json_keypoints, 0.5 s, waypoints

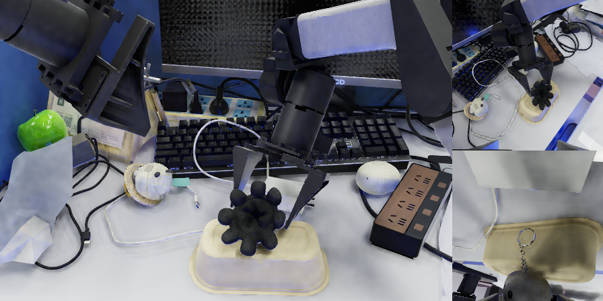R 237 -22 89, -49 30 -82, -31 -94 -15, 73. L 158 127 266, 51 -59 -63, -76 -66 0, 74. Camera -344 -25 541, 84 7 -53, 9 -100 0
{"right": {"points": [295.4, -57.8, 187.4, 251.5, 21.7, 96.2, 222.3, -65.6, 81.8]}, "left": {"points": [96.7, 197.6, 340.9, 122.5, 96.0, 265.9, 193.5, 157.6, 265.8]}}

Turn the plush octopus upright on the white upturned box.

{"right": {"points": [294.0, -52.3, 179.6, 251.2, 25.3, 86.3, 225.3, -62.9, 71.3]}, "left": {"points": [97.2, 197.8, 341.2, 121.5, 96.1, 266.0, 193.1, 156.9, 265.6]}}
